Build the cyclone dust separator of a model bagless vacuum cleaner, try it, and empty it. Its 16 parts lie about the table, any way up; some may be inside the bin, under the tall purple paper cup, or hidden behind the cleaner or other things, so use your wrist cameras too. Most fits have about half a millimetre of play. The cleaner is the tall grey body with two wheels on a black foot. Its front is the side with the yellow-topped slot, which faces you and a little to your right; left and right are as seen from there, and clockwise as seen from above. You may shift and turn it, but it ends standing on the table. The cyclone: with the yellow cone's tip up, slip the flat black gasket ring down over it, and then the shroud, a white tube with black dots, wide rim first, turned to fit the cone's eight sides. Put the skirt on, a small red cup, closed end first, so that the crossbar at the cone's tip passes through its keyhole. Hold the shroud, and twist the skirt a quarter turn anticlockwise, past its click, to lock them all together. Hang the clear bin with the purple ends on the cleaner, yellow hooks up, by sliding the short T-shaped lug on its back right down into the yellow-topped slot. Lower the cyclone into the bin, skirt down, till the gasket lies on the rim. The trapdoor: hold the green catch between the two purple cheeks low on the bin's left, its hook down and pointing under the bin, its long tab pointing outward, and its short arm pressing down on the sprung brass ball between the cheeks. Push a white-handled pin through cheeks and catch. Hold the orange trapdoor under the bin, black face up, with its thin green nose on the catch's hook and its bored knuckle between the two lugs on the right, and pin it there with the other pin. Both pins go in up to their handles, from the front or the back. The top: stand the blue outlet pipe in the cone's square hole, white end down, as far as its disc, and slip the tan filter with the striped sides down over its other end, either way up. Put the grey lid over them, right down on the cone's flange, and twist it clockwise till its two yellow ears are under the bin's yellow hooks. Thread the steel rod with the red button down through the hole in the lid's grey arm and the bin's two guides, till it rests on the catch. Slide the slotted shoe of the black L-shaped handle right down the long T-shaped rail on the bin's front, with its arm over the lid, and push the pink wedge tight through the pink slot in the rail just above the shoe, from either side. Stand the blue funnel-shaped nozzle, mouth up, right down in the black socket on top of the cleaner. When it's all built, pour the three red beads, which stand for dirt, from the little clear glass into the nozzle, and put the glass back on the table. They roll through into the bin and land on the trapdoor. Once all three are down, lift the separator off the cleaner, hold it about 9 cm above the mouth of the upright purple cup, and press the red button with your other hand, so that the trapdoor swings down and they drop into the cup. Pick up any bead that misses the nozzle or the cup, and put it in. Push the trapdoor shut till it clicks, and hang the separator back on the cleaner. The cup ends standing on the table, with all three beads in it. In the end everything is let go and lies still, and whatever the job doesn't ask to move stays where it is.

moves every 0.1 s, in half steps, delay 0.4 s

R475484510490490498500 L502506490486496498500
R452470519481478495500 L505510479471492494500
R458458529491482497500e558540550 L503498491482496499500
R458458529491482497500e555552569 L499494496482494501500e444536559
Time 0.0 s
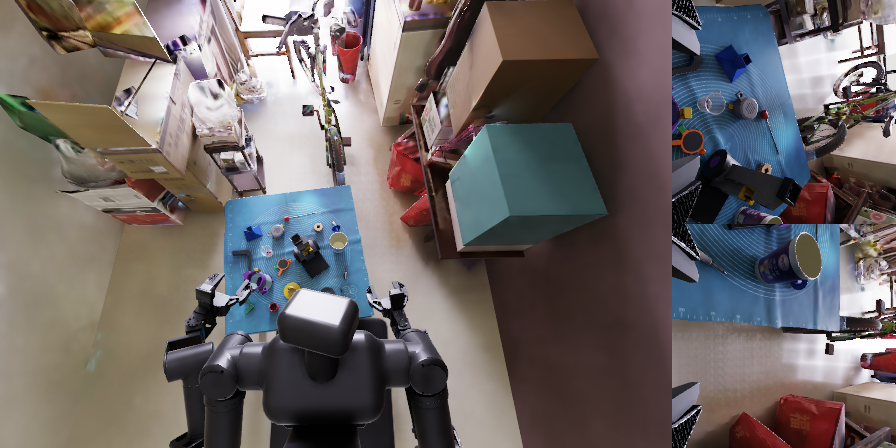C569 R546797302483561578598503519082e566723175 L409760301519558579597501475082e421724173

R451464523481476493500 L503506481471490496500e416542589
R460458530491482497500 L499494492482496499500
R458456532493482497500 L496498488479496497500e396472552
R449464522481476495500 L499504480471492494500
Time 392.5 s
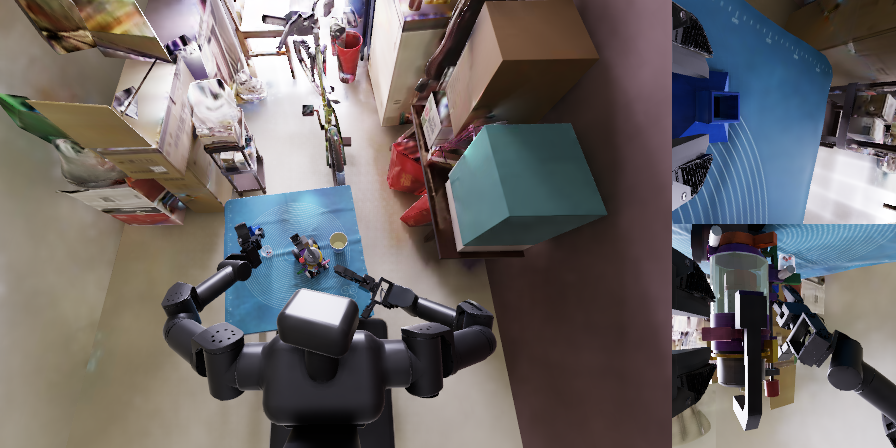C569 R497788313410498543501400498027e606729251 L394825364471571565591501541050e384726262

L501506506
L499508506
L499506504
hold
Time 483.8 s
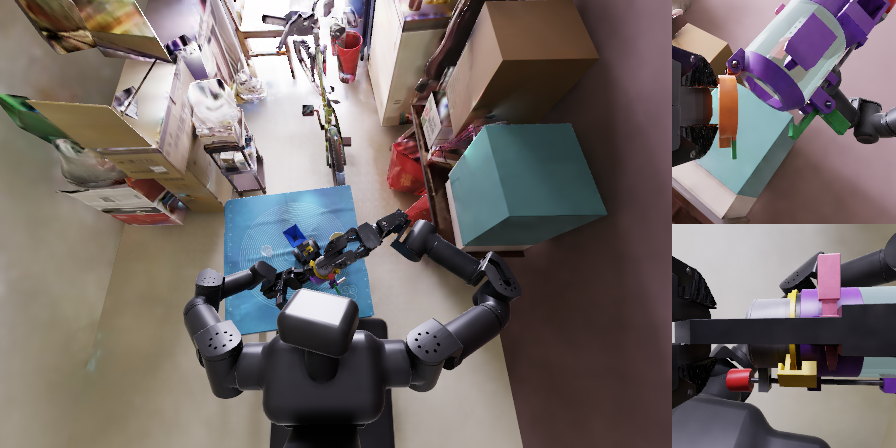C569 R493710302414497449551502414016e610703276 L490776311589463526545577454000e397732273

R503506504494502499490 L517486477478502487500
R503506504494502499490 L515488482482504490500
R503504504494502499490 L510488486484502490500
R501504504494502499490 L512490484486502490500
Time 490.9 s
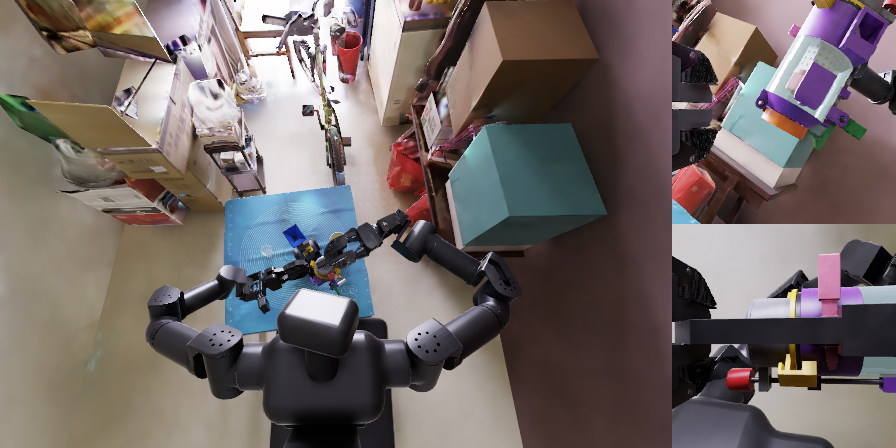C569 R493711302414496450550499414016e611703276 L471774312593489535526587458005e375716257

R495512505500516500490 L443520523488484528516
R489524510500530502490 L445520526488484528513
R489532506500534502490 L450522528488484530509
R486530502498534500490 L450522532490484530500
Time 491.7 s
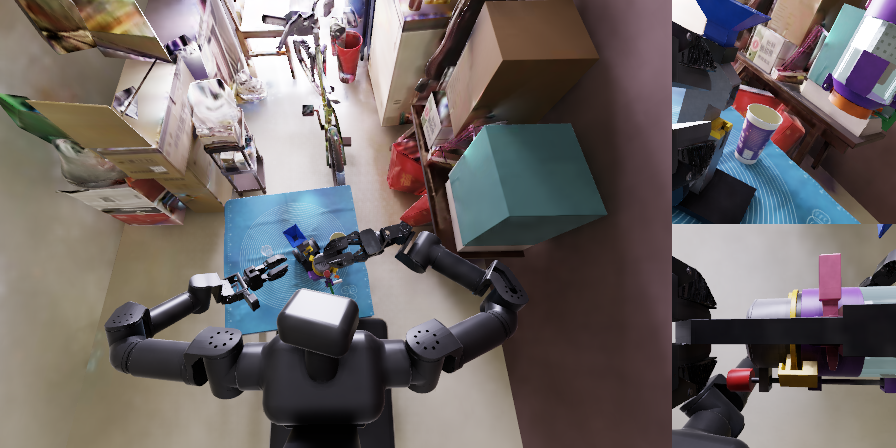C569 R491716306405496470530499405016e615703269 L448784318579533552500584446028e364698243

R484528502500534502490 L497522551492486526500
R484528502499532504490 L508522551491486524500
R482526503499532504490 L513508532496492511500
R480526503501532504490 L512494512e504514499
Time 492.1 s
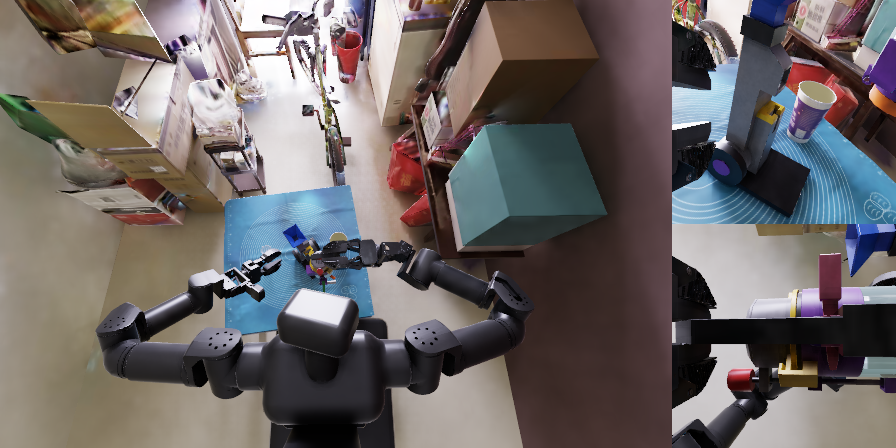C569 R488724309400497497503499400016e618703262 L440791326562554557489578438029e364696242

R480524501501532504490 L503498504e501508494
R482524501499534504490
R482524499501532504490
R481526497500532502490
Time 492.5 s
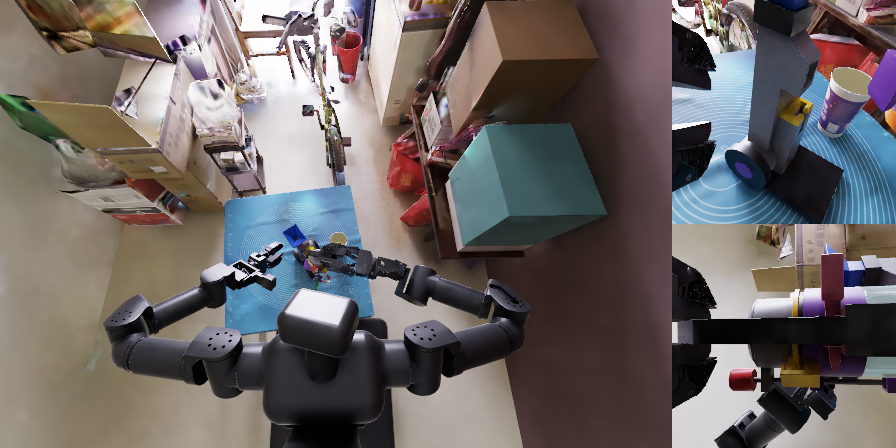C569 R486732312403497523477499403016e618707259 L441795334550564558484573434029e365699246

R484524498500532502490
R486524498501532504490
R485520496501530504490
R488520498500528502490
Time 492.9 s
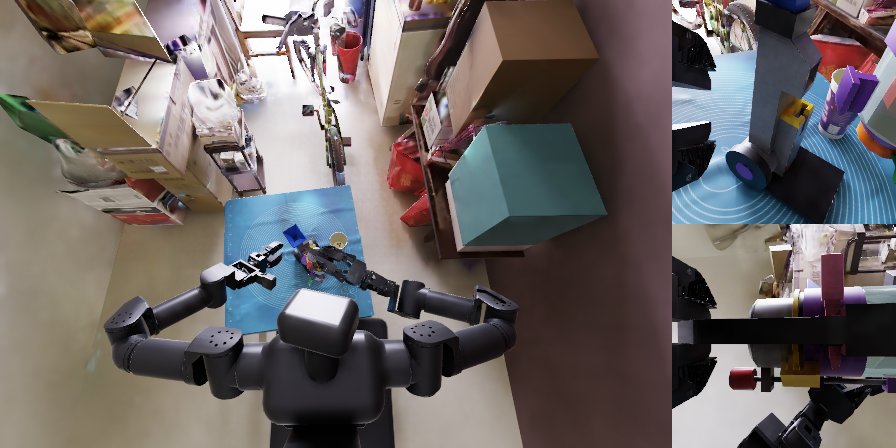C569 R483739315412497548452499412016e615714257 L441795334550564558484573433029e365699245

R491508497500516502490
R493504495503512504490
R496504499505516503490
R493504497502512502490
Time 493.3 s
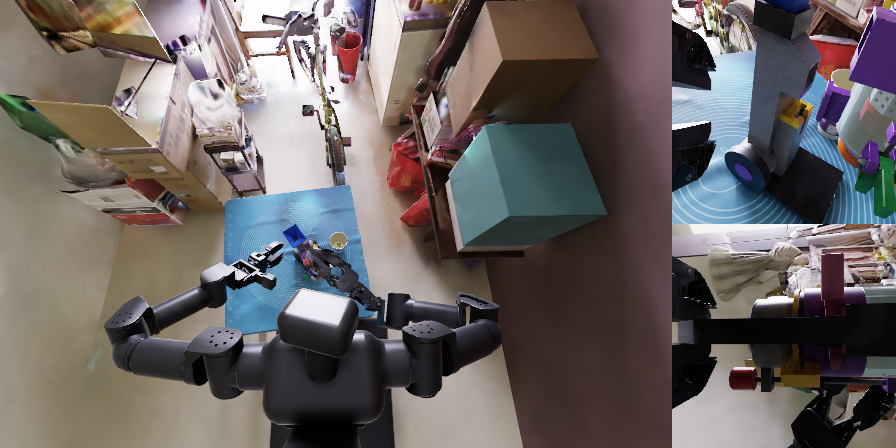C569 R482746317427497568432498427016e609724256 L441795334550564558484573434029e365700245

R493500497502510502490
R496496499502510502490
R495496495502508502490
R495496497504506501490
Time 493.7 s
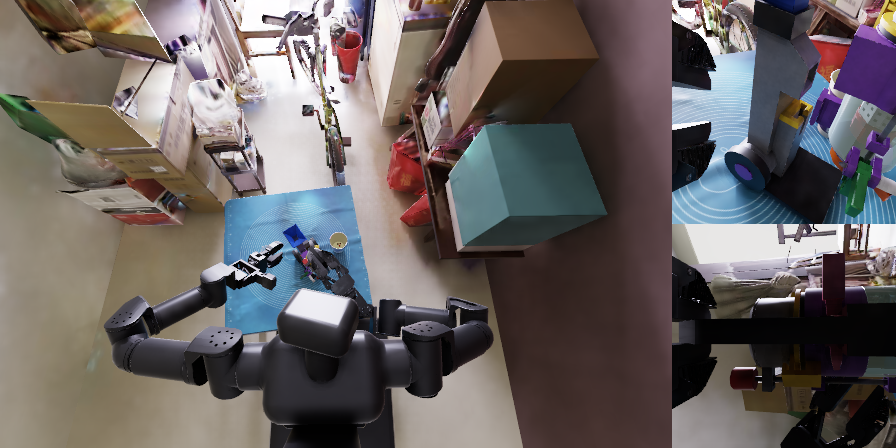C569 R481749317435497576424497435016e605730255 L441795334550564558484573434029e365700245

R495498497504508501490
R497498496502508502490
R495494497
R495488497
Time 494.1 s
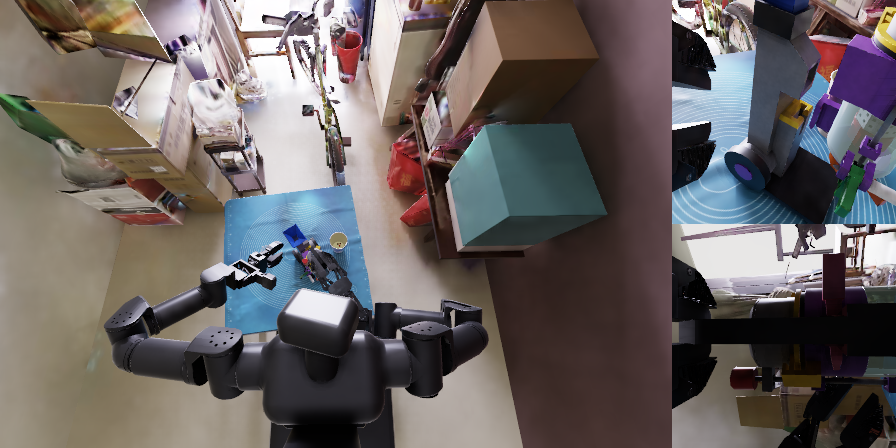C569 R481751317441497581419497441016e602734254 L441795334550564558484573434029e365700245

R496486499
R496486499
R496486499
R496486499
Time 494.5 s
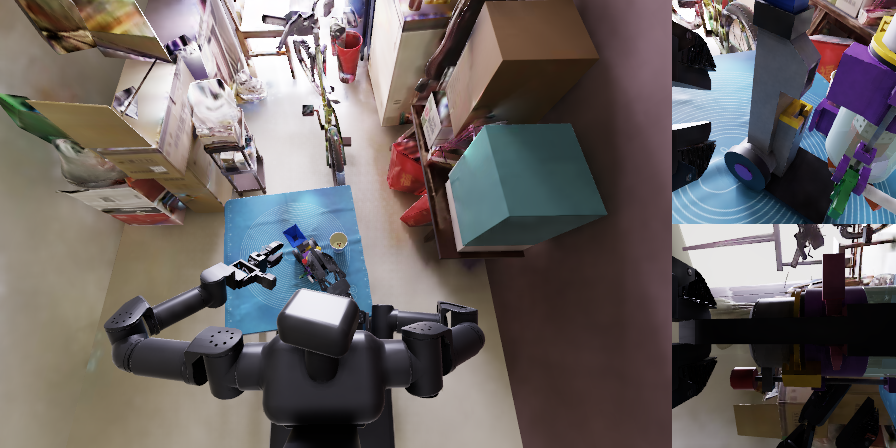C569 R481753317444498583417497444016e600736253 L441795334550564558484573434029e365700245

R496486499
R498488498
R500492500
R500494500
R500494500
R500494500
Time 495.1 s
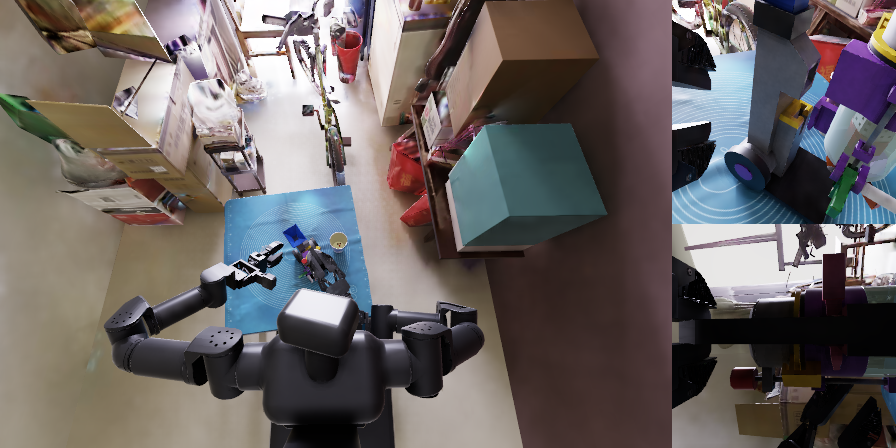C569 R481752317444497583417498444016e600736253 L441795334550564558484573434029e365700245

R500494500
R500494500
R500496500
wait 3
R499492504502498502490
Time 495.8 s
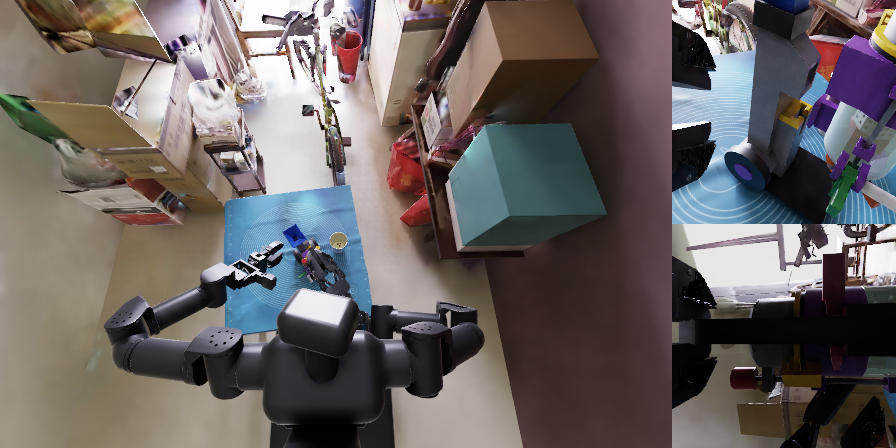C569 R481751317444496583417497444016e600736253 L441795334550564558484573434029e365700245

R499486508504496501490
R498492512
R496500513
R492504511
R490504512
R492504513
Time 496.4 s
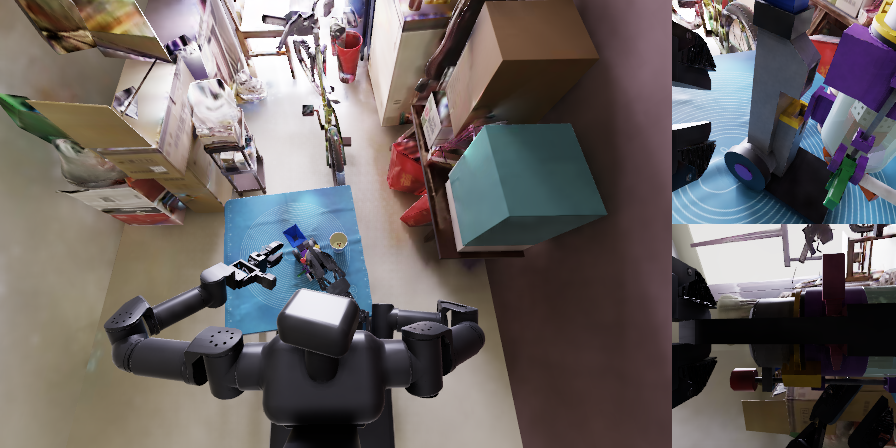C569 R480749317443494582418498443016e600735254 L441795334550564558484573434029e365700245

R492504513
R495504509
R499504504e498498510
R498504502e499498510
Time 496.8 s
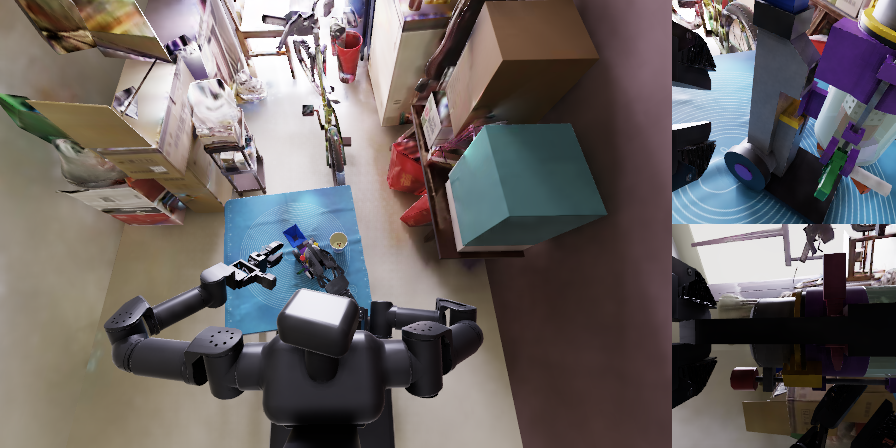C569 R479749320443494582418498443016e599736255 L441795334550564558484573434029e365700245

hold
hold
hold
hold
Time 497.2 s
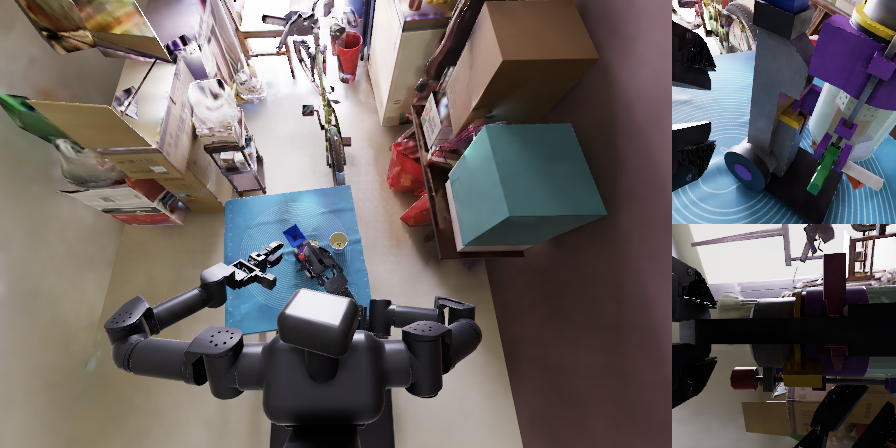C569 R478749321443494582418498443016e598736256 L441795334550564558484573434029e365700245

hold
hold
hold
hold
R500502500
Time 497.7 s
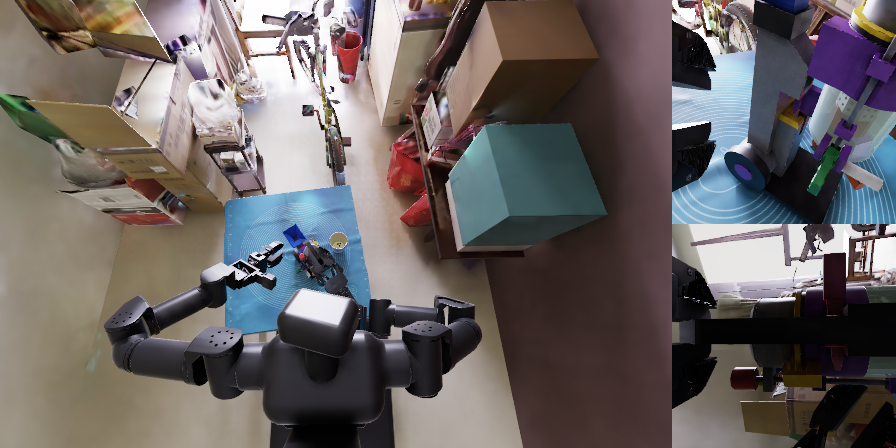C569 R478749321443494582418498443016e598736257 L441795334550564558484573434029e365700245

R500504500
R500506498
R500506498
R500506498
R500508498
R500508498
R498508498
R498504498
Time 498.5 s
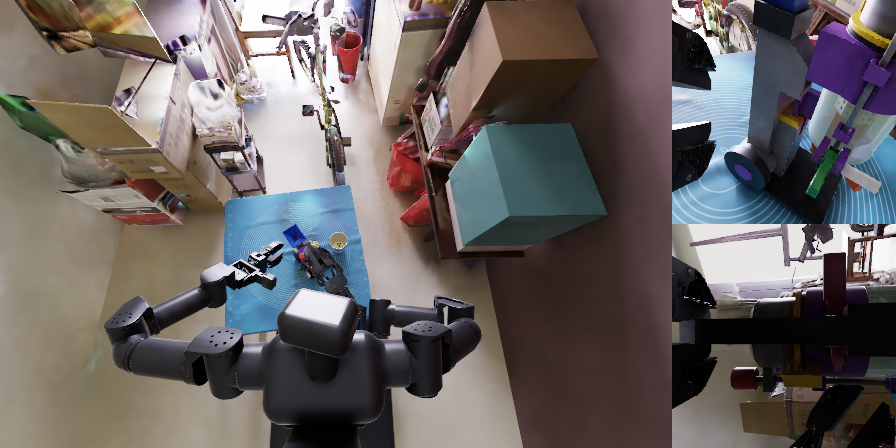C569 R478750321443494582418498443016e598736257 L441795334550564558484573434029e365700245

R499502496
hold
hold
hold
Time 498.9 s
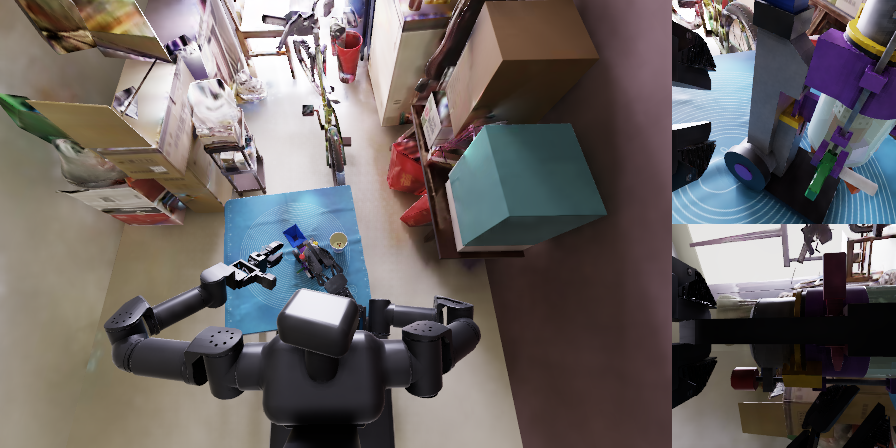C569 R478752321443494582418498443016e597737256 L441795334550564558484573434029e365700245

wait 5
R500504500502500500490
R500510498
R500516498
R498516500
R498518500
R498516500
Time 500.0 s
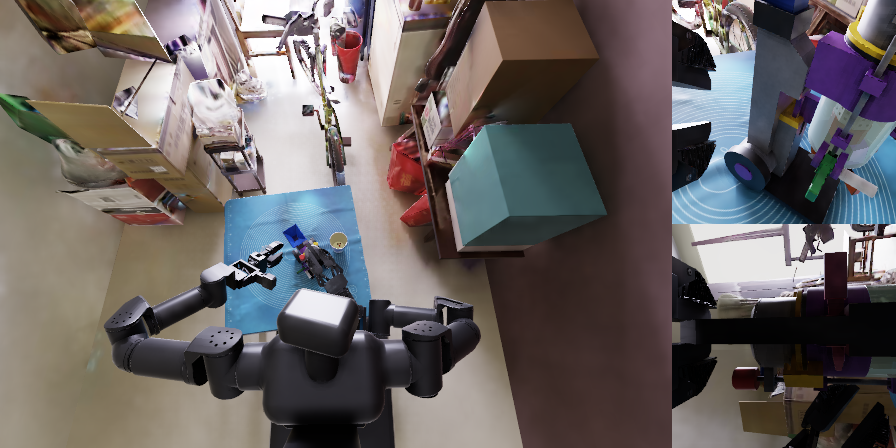C569 R478752321443493582418499443016e597737256 L441795334550564558484573434029e365700245

R500510500
R500510500
R498512500e494502511
R498512500e494500513
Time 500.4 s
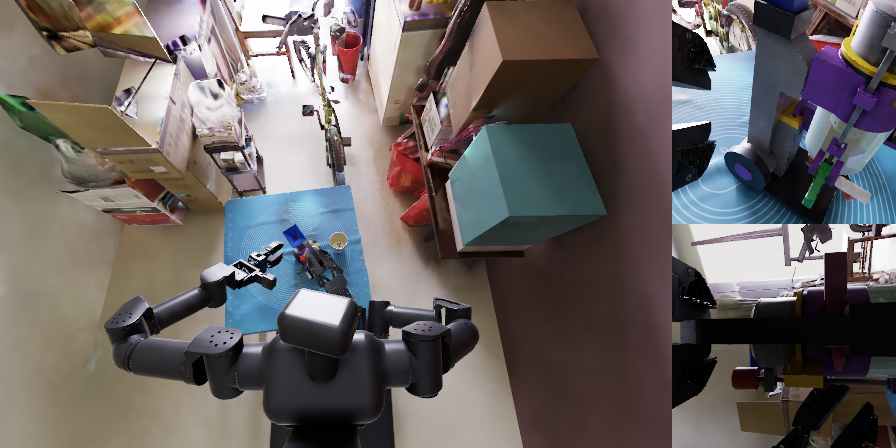C569 R478756321443493582418499443016e596738256 L441795334550564558484573434029e365700245

R498510502
R500508502
R500504502
hold
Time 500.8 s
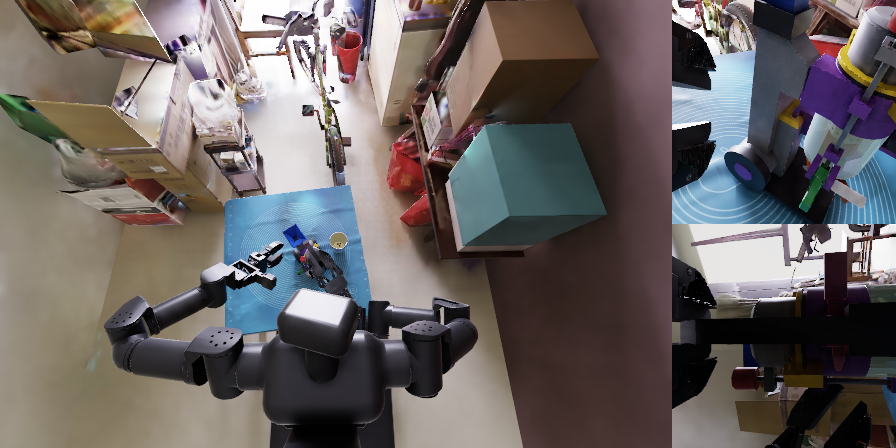C569 R478758320443493582418499443016e596738256 L441795334550564558484573434029e365700245

hold
hold
R498502500500500502514
R500500500500500502514
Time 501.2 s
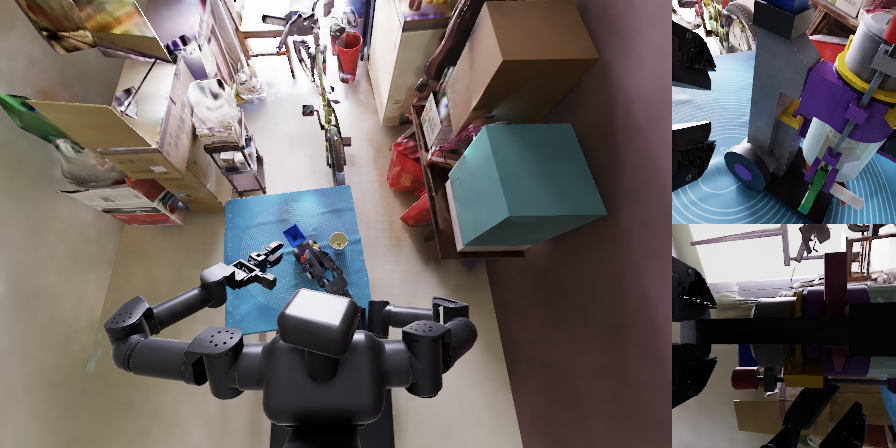C569 R478759321443493582418499443016e595738257 L441795334550564558484573434029e365700245

R500502500500500500512
R502512502499502496506
R504512501
R504512501
R504514501
R504514501
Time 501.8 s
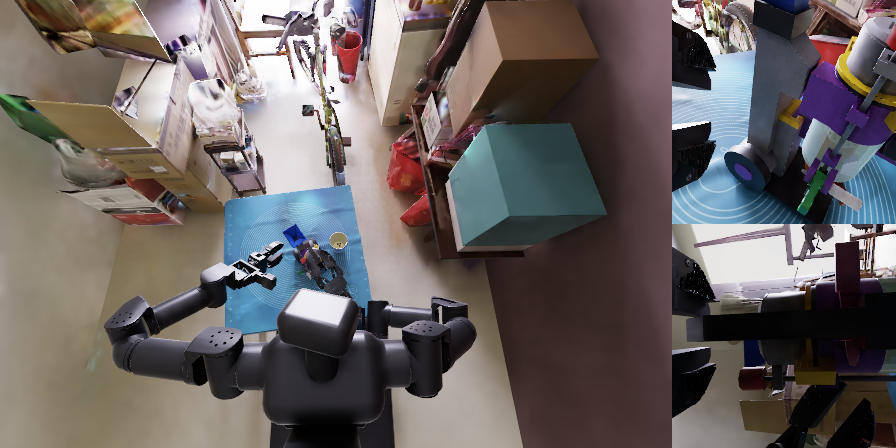C569 R478757320443491582418497442027e595739257 L441795334550564558484573434029e365700245

R504514501
R504514501
R504514501
R504510501
R502508500
R502506500
R502504500
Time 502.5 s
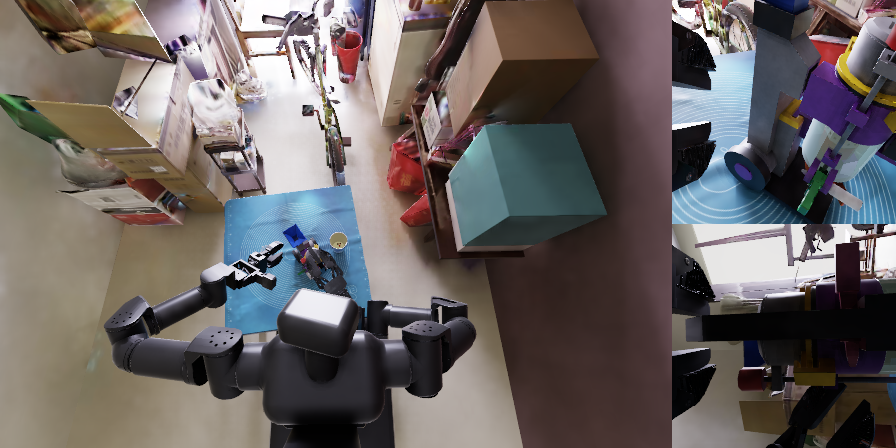C569 R478758321443491582418498443028e594739257 L441795334550564558484573434029e365700245

hold
hold
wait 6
R503502493 L501470492496494501500
R508502487 L504442483492486501500
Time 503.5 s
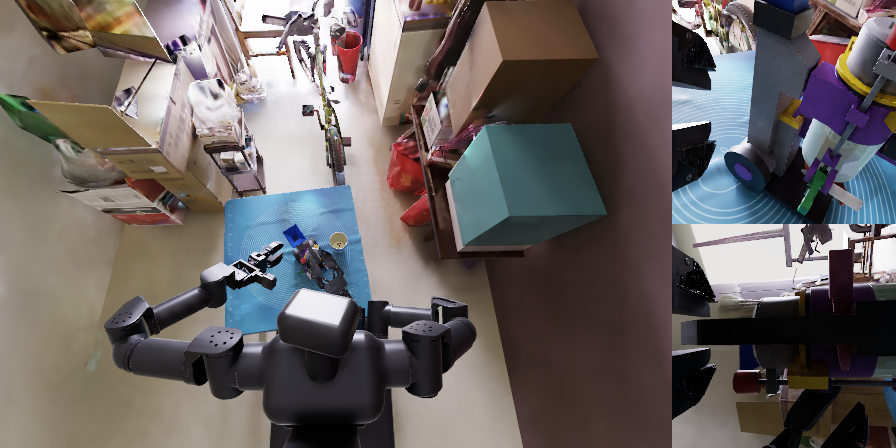C569 R478759321443492582418498443028e595739257 L441795334550564558484573434029e365699245

R511502482 L508426483492484501500
R515502478 L512426486492484501500
R516502473 L515426490492484501500
R516502471 L519424491492484501500
R520498471498498500507 L522426497490482501521
R524496470498498500507e522482499 L529426502490480501521
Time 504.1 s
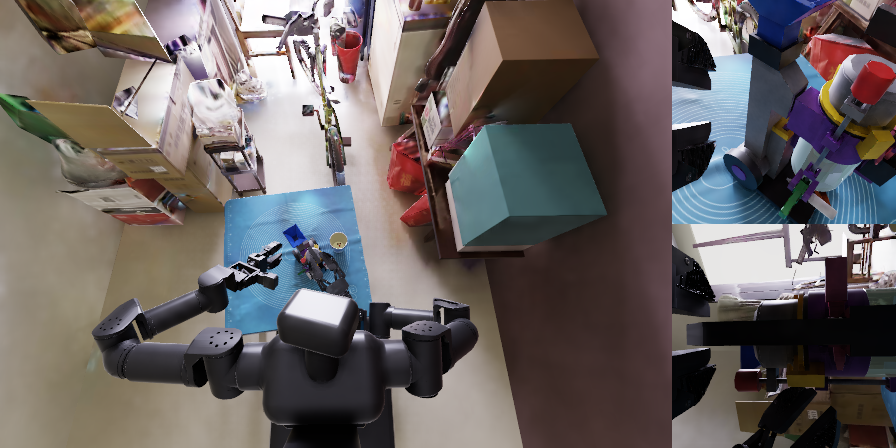C569 R480759318443492582418499443028e596738255 L442785331544568559490568428029e363694242

R526494472500500502505e520482501 L535424505492482501516
R532484481502500502540 L542426508492482499516
R543476490500500500540 L543428514492480501512
R546472495500500500539 L545430516492482501508e566572618
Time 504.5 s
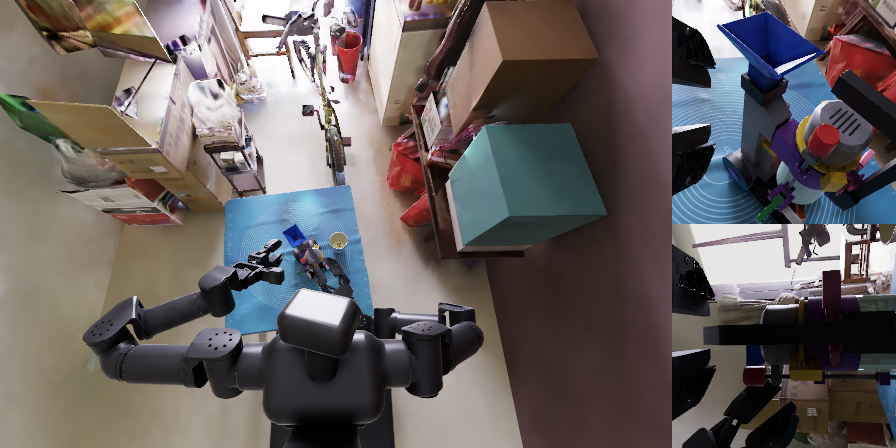C569 R484760313443493582418498443031e600735253 L445771328534574558499562421038e364692244

R540472496500498502522 L548432521491486495523e560504618
R520484497500498502511 L534460513495488497521
R520486497 L531450518492480503516e558400621
R522482497 L539442514488478504507e571394623
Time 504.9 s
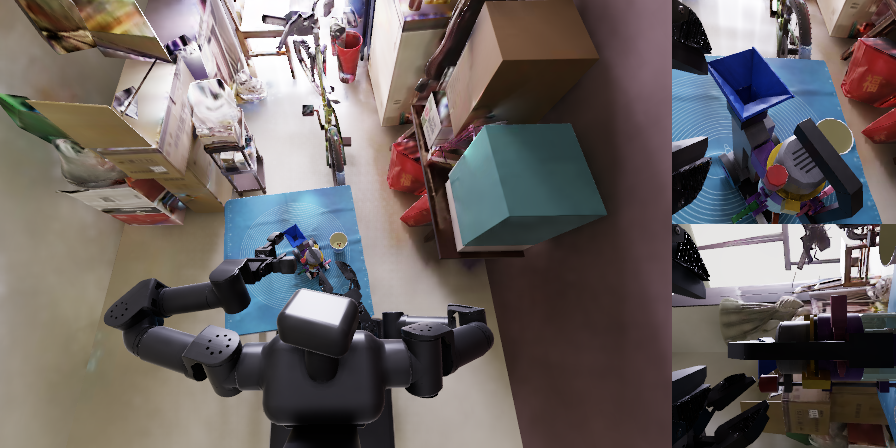C569 R492757309443493582418498443065e606730252 L451759329524580555511554417056e369699260

R514488498 L553428518482470505506e592368632
R502494500 L566414525479462505500e610340627
L554418526481464507500e596350601
L550430539481456509500e606354587
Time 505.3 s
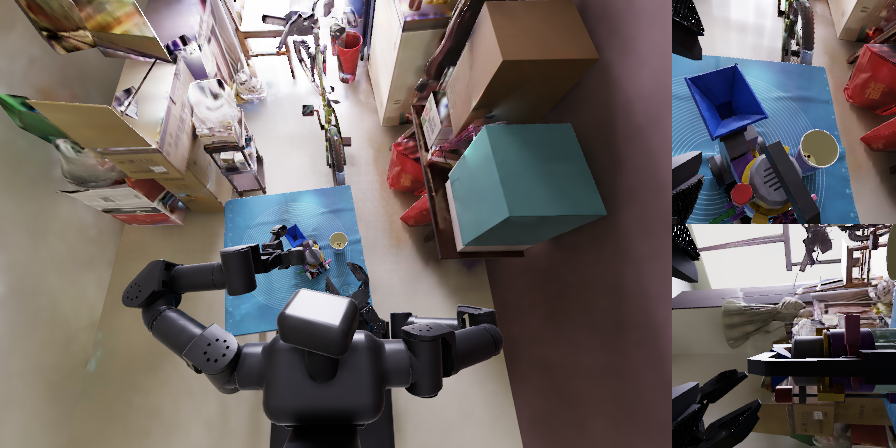C569 R498754309443493582418498443082e610725251 L457755332521581554517551416078e378698276

L550452549479454511500e614372570
L542498552483462511500e603426551
L533534548485470506500
L521536529488478504500
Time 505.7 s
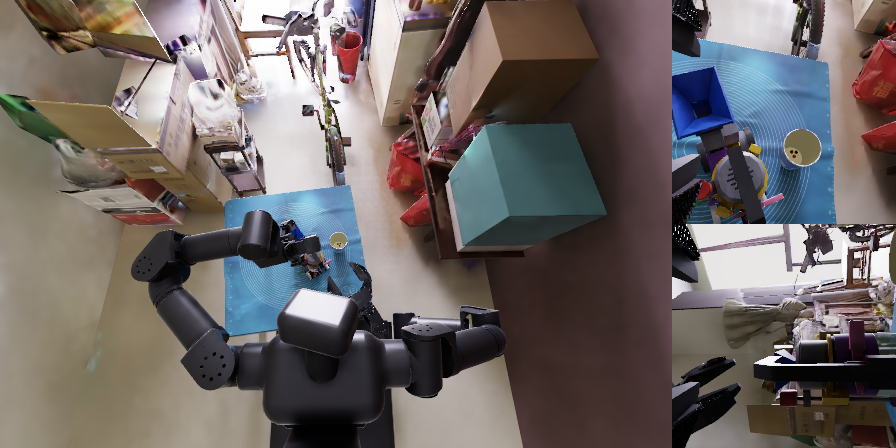C569 R499753309443493582418498443082e612723250 L467747333514587547529542414081e390683292

L518542524490482503500
L516558526490484503500
L516568526488484502500
Re499498510 L509566517492490501500
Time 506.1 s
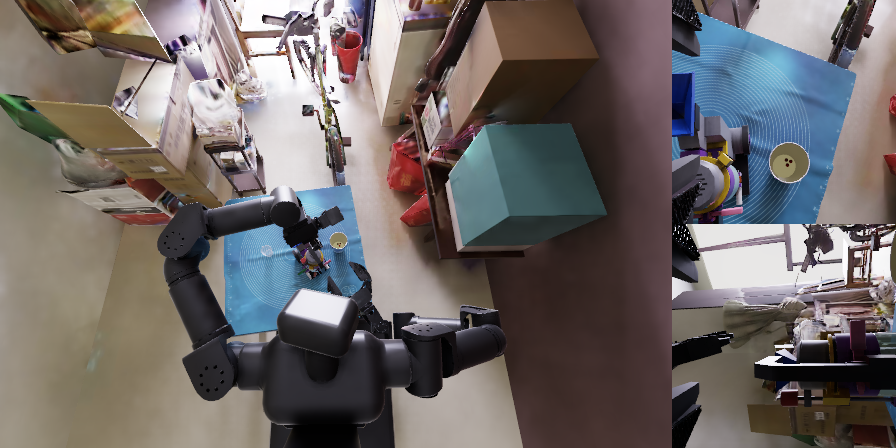C569 R499753309443493582418498443082e612723250 L476747342499593537549533419081e409669302

Re498498512 L503560508498494500500
L500554500
L500544500
L500524500
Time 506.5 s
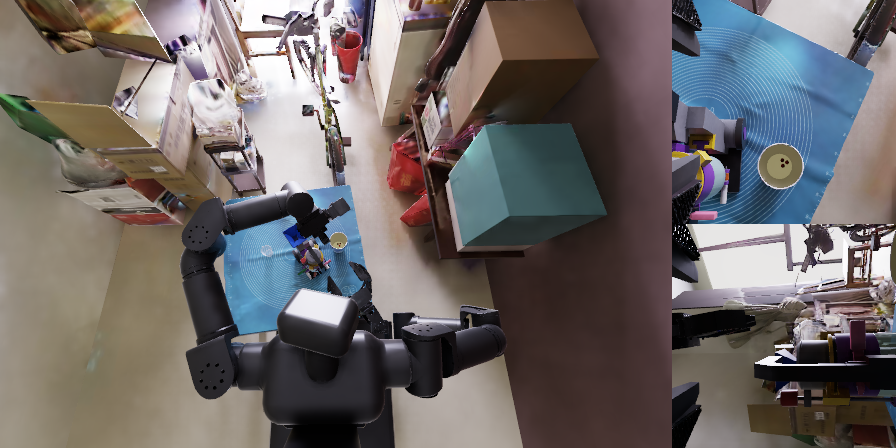C569 R499753309443493582418498443082e612723250 L480758348494595531557528423081e418674306

L500520500
L498520500
L498522498
L498518498
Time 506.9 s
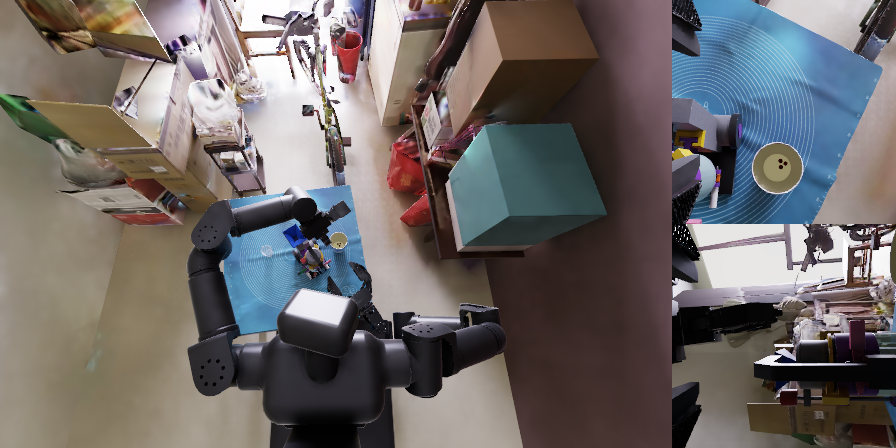C569 R499753309443493582418498442082e612723252 L480767348494595530559528424081e419680307

L498516500
L498514500
L500512500
L500512498
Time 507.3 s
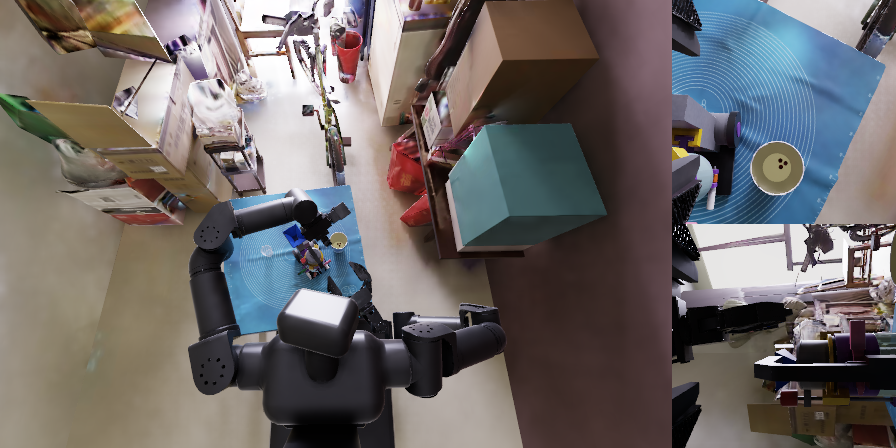C569 R499753309443493582418498443082e611723252 L480771348494595530559528424081e420682307

L498512500
L498508500
L498504500
hold
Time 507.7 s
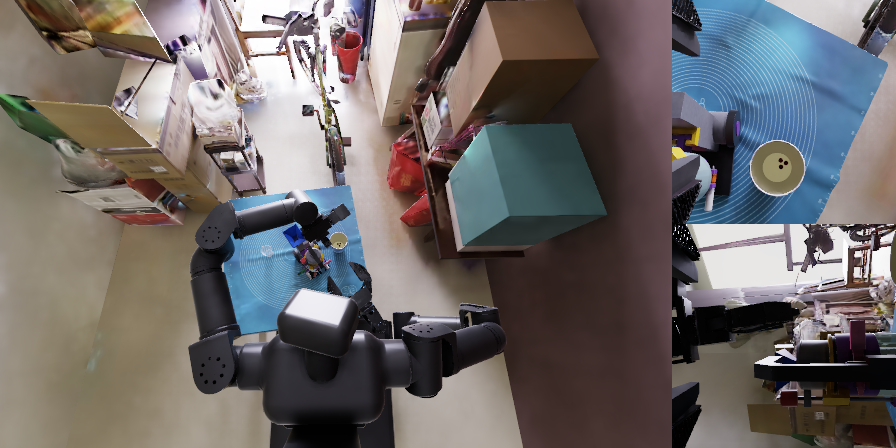C569 R499753309443493582418498443082e611723252 L480773348494595530559528424081e420684307

hold
hold
hold
hold
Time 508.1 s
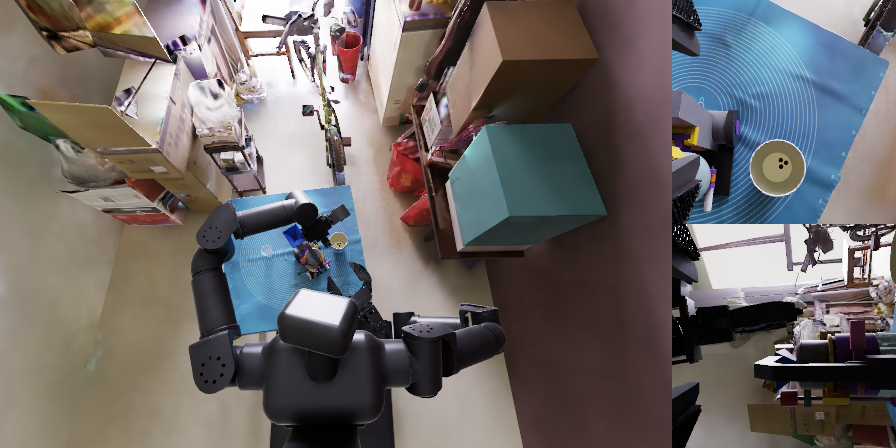C569 R499753309443493582418498443082e611723252 L480774348494595530559528424081e420684307

hold
hold
hold
hold
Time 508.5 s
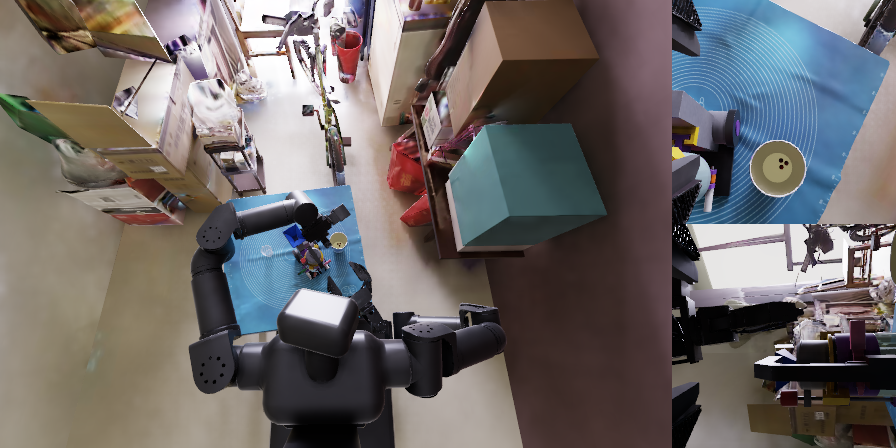C569 R499753309443493582418498443082e611723252 L480775348494595530559528424081e420684307

hold
hold
hold
hold
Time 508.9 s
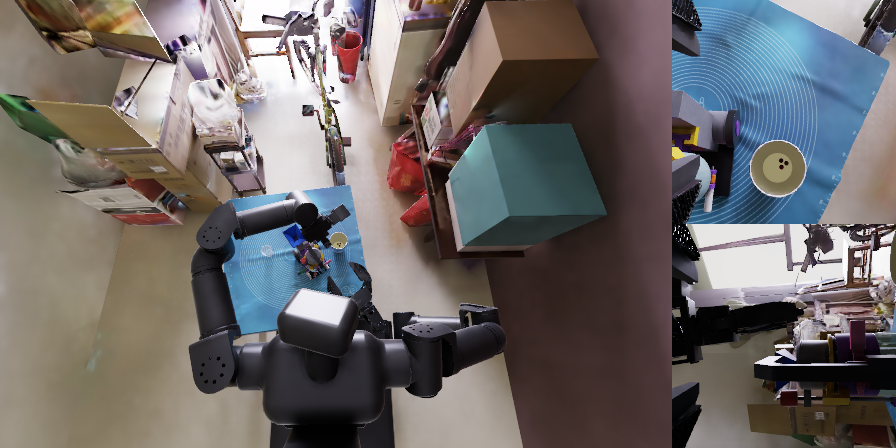C569 R499753309443493582418498443082e611723252 L480775348494595530559528424081e420684307

done
